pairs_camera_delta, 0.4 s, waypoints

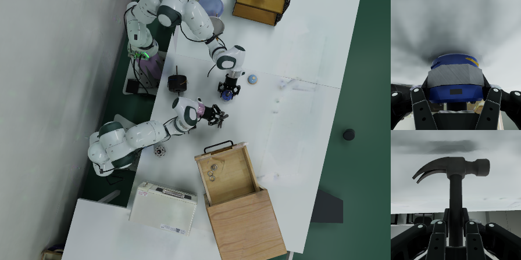R 167 -75 1448, 81 21 55, 24 -97 2, 21. L 207 -218 1543, -14 73 67, 98 19 -1, 72. Camera 1554, 0 -5 -100

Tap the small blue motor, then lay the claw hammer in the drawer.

R: position x=+13 y=-7 z=+5 rotation rx=-1.8 ry=-0.8 rz=-3.1 grip=-20 | L: position x=+1 y=+1 z=+2 rotation rx=-0.1 ry=-0.3 rz=+0.1 grip=-39
